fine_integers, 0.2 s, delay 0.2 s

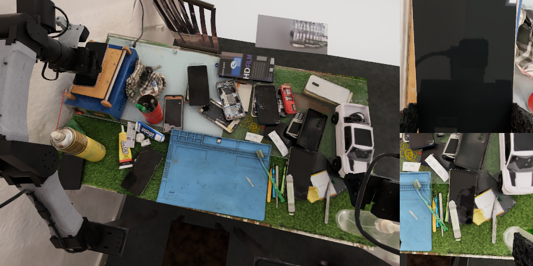R 275 -343 294, 45 6 -89, 0 -100 -7, 94. L 488 405 179, 31 -2 -95, 6 -100 4, 74. Camera 183 -2 746, 28 5 -96, 19 -98 0
27468,-34309,29436,-29864,318,-7110,9400,48789,40522,17915,30663,1017,4920,7377

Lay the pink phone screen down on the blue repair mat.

29127,-29381,28522,-27076,336,-6976,9400,46656,33715,21757,27702,740,5526,5820
